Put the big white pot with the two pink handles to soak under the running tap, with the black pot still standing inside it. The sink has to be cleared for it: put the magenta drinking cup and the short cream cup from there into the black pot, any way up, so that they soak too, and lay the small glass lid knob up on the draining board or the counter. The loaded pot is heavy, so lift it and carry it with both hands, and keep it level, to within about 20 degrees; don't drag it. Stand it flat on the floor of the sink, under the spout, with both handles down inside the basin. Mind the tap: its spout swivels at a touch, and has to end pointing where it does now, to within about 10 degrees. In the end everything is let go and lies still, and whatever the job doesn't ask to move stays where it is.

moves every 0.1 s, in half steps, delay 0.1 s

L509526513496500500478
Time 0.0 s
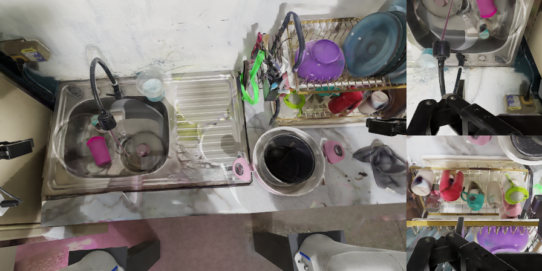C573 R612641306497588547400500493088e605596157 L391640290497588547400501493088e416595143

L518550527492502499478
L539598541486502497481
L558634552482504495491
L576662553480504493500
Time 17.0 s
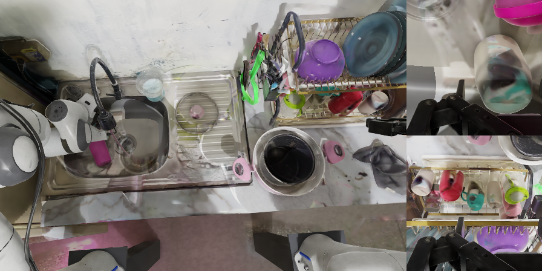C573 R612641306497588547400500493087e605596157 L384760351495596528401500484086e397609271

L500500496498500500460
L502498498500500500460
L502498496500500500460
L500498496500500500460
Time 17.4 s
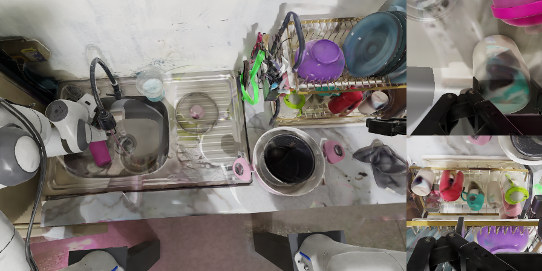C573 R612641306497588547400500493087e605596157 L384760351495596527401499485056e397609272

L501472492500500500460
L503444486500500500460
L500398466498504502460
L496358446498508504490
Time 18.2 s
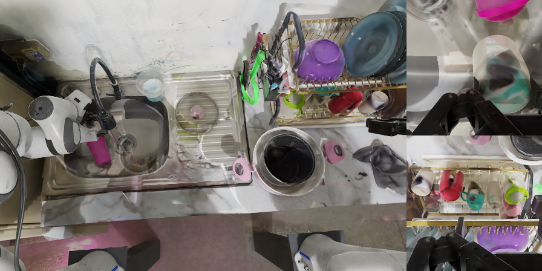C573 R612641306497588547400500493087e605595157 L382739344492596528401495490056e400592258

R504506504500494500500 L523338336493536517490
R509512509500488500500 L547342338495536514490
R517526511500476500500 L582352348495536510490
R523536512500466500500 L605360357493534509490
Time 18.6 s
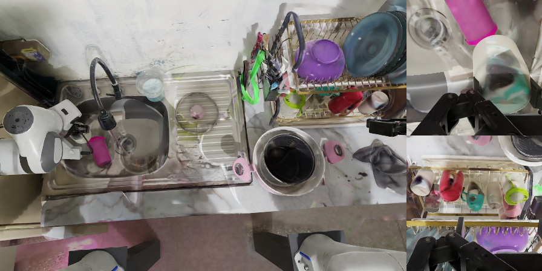C573 R613642306495589546401500489087e607595157 L385716322489596526401487506056e406575229

R529550514500456500500 L628374373492532507490
R531556514500448500500 L643386388492528507490
R533562514500444498500 L656402407492524505490
R535564514500440498500 L665416421492518501490
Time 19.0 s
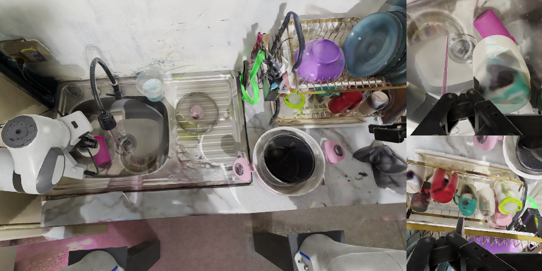C573 R617649307486589543405499470087e613593160 L403702308491597522403487519056e410569204

R537562516500440498500 L670430436492514499490
R539560515500440498500 L671440446492510497490
R539552517500444496500 L672450458492508497490
R539548517500448496500 L674454470490506497490
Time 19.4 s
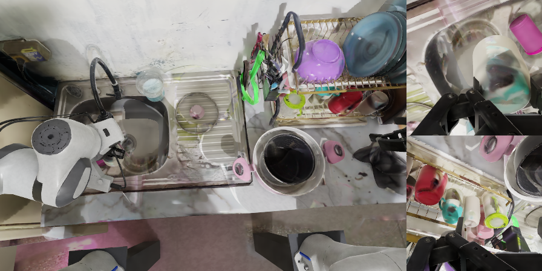C573 R622659307473589537417498444087e623591165 L430693299494598517404490527056e411570189

R535540516500456496500 L677458482490506495490
R531534512500462496500 L682462490490504495490
R524524506500470496500 L684472497490504495490
R520516501500476496500 L689478501490504495490
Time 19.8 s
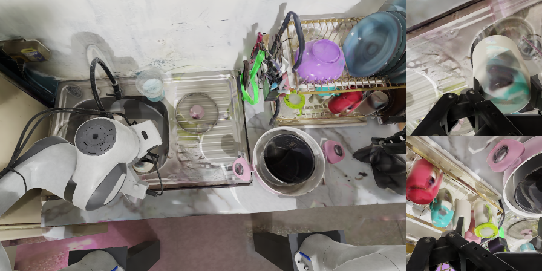C573 R626666309466589530432500427087e630588172 L461687293498599513405495531056e413570191

R514506497498484496500 L693484507490504495490
R510502497498490498500 L695488511490504495490
R508498497498492498500 L698492517489504493490
R508498497498494498500 L700494520491504493490
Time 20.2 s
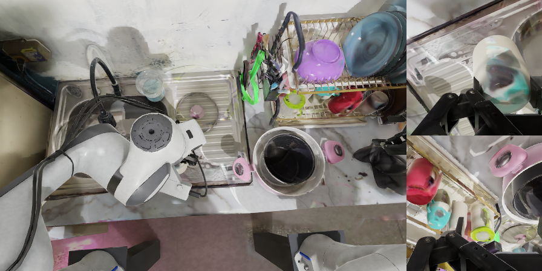C573 R627667309466589529436500423087e631587174 L489684292502600510406499533056e419569202

R508498497498494498500 L700496524494506494490
R508498499 L698498529496506496490
R506498500 L701500534498508496490
R504498502 L701500540500508496490
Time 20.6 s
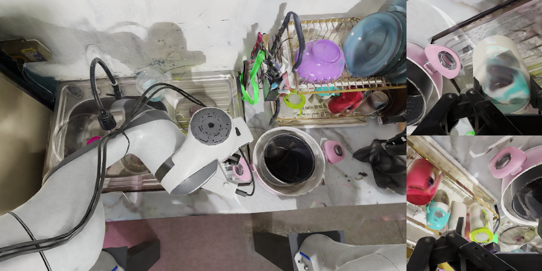C573 R628667309466590528437500422087e632587174 L514684292506600507407503536056e427572216

L702504546504508496490
L704506550506508496490
L704508552510508495490
L704510556512510495490
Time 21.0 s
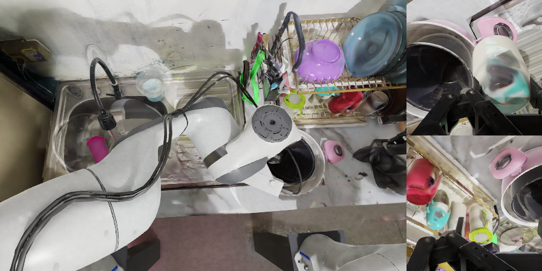C573 R628667309466590527438500422087e632587175 L543684294510599509409505541056e440580231

L693512561516510495490
L681512566516510495490
L641510563516506497490
L604506557514504497490
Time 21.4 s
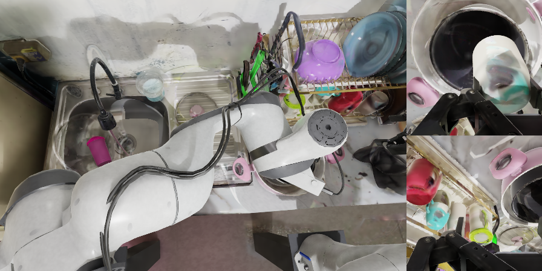C573 R628667309466590527438500422087e632587175 L570686298514598513412506547056e455593241

L560500550510502499490
L531492542508500499490
L513486537508498499490
L504484534508500499490
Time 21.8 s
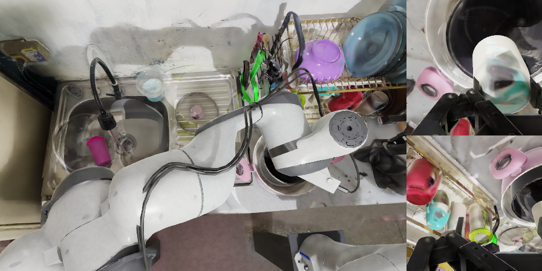C573 R628667309466590527438500422087e632587175 L580689301515598516413506548056e462601243

L500486530506500502490
L500488526506500502490
L499490522
L501496514
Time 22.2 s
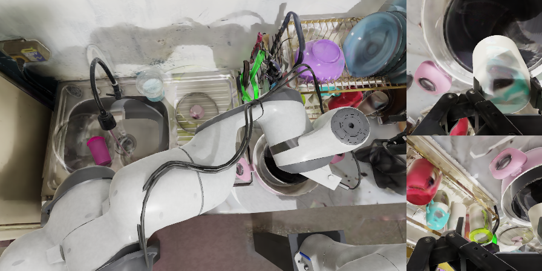C573 R628667309466590527438500422087e632587175 L580687303515597518413505548056e463602244

L500500506
hold
hold
hold
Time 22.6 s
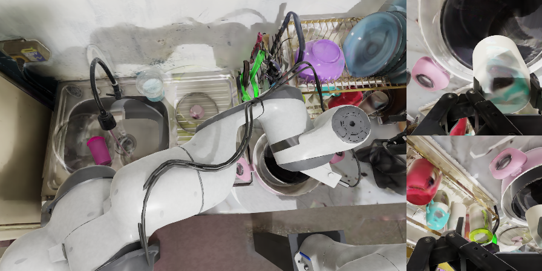C573 R628667309466590527438500422087e632587175 L580687305515597519412504548056e463603244

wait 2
L502518498506498502490
L504540498510496503490
L504566498510496501490
L504584496508496499490
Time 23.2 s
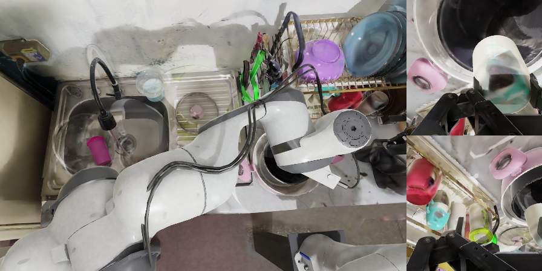C573 R628667309466590527438500422087e632587175 L581691305512597522412500548056e465604244

L502594498506496498490
L498596500
L498594502
L500590500
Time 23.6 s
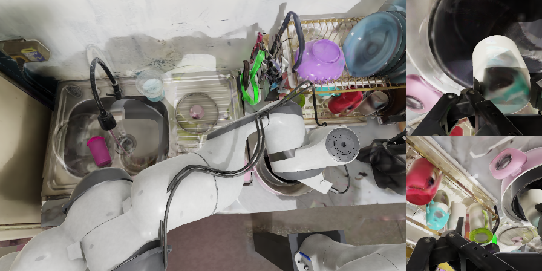C573 R628667309466590527438500422087e632587175 L581703304511596524412499547056e467608244

L500580500
L500572498
L500556498
L500542498
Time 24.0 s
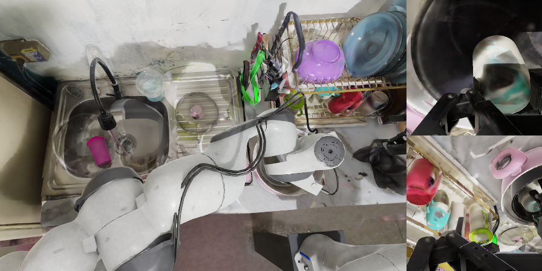C573 R628667309466590527438500422087e632587175 L581716304511596524412498547056e470613246

L496534498
L494530496
L494520496
L496512496
